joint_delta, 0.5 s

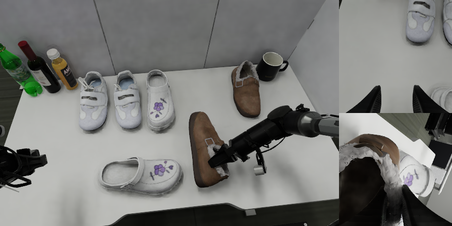R joints 8 106 -45 61 68 116, 220 -106 117, -24 79 -57, -35 48 81, 13. L joints 24 48 -41 -15 51 22, 228 355 251, 61 6 -79, 11 -99 1, 32. Camera 26 43 712, 53 -5 -84, -9 -100 0

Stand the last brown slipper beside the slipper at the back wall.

R503506444459498444487
